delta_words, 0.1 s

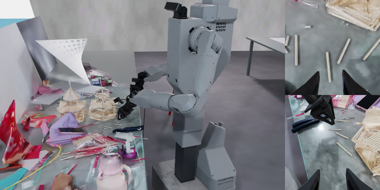R -68 754 2028, -33 47 -82, -93 -1 37, 39. L -151 824 1816, -51 81 28, 48 -1 88, 33. Camera 881, 0 34 94, 100 0 0

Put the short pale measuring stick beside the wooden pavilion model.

R left 3 away 2 tipaway 0 open 1 L right 2 down 3 away 3 cw 2 tipright 1 close 1
